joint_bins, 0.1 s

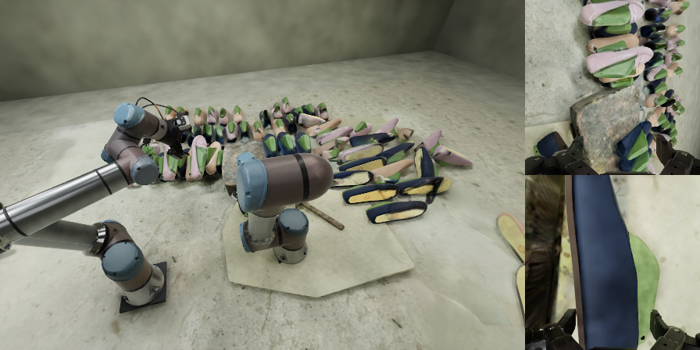R joints 88 -106 152 -138 -94 -87, 269 -199 -39, 4 -7 -100, -100 8 -5, 88. L joints 31 -120 123 -131 -79 60, 372 41 307, 47 -45 -76, 74 -26 62, 88. Camera -480 -52 890, 70 -19 -69, -26 -97 0

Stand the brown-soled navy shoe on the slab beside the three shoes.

126 125 127 131 128 126 254 128 128 128 128 128 128 255
